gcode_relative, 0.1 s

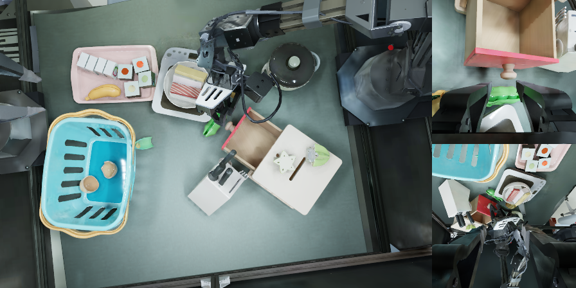R -2 -236 307, -1 64 -77, -100 -2 -1, 42. L 36 74 64, 62 9 -78, 66 -60 46, 33. Camera 143 36 774, -6 1 -100, 13 99 0

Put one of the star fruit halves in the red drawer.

T1 G91 G1 X0.5 Y0.5 Z0.4 A0.0 B0.0 C0.0 S43.8
T2 G91 G1 X4.8 Y8.0 Z13.7 A-0.2 B2.5 C1.3 S62.6
